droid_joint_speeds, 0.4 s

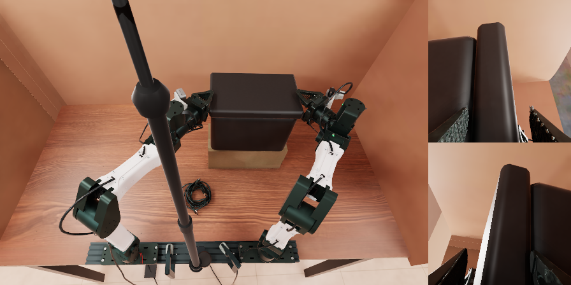R joints -33 92 79 9 -70 74, 433 -350 400, 81 58 -3, 11 -19 -98, 53. L joints -33 91 76 16 4 -83, 431 -42 397, 80 -60 0, -8 -11 99, 52. Camera -166 -41 1002, 56 -2 -83, -1 -100 1

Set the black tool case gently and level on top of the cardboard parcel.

[-0.16, 0.08, 0.10, -0.07, -0.17, -0.06, 0.00, 0.10, -0.19, -0.18, 0.00, 0.11, -0.01, 0.00]
